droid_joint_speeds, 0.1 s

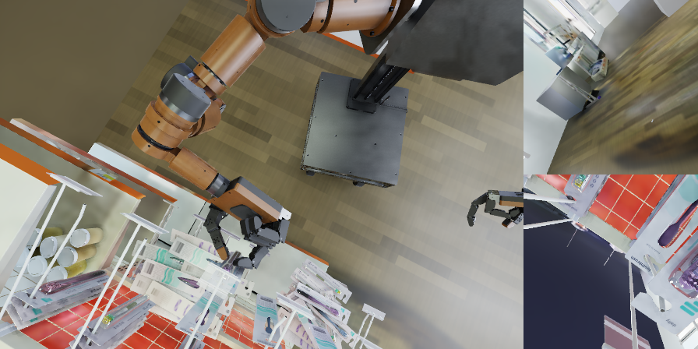R joints 146 -39 -71 -84 -87 -103 40, 756 -468 1042, 98 -17 9, -16 -98 -14, 13, tips -97 -81 141, -95 -108 136, -56 -106 134, -37 -90 44, -19 -109 35. L joints -64 -79 -145 114 -88 -113 -24, 468 447 663, 81 28 -52, 25 -96 -13, 85, tips -94 67 155, -128 156 153, -104 176 151, -37 91 42, -19 109 35. Torso joints 517. Base. Head -29 29. Camera 645 -430 1605, -18 -4 -98, -22 98 0

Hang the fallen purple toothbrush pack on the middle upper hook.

[-0.04, -0.01, -0.01, 0.14, -0.04, 0.10, -0.28, 0.93, 0.000, 0.000, 0.000, 0.000, 0.000, 0.000, 0.000, 0.000, 0.000, 0.000, 0.000, 0.000, 0.000, 0.000, 0.000, 0.00, 0.00, 0.00, 0.00, 0.00, 0.00, 0.00, 0.44, 0.000, 0.000, 0.000, 0.000, 0.000, 0.000, 0.000, 0.000, 0.000, 0.000, 0.000, 0.000, 0.000, 0.000, 0.000, 0.000, 0.000, 0.000, 0.00, 0.00, 0.00]
